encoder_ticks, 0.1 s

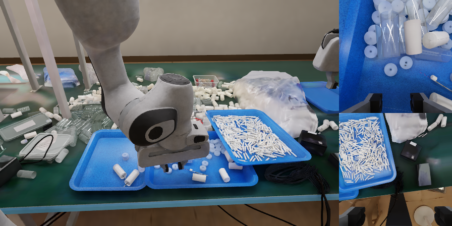R joints 1 -38 0 -159 0 120 46, 324 -391 302, -3 0 -100, 0 -100 0, 78. L joints -72 20 14 -147 -10 168 -21, 259 38 52, 5 1 -100, 30 -95 1, 32. Camera -168 14 498, 85 7 -52, 8 -100 0
2061,1616,2053,236,2050,3409,2571,78,1229,2279,2209,375,1932,3957,1808,32

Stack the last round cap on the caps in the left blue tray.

2061,1616,2053,236,2050,3409,2571,78,1229,2277,2209,371,1933,3954,1808,32
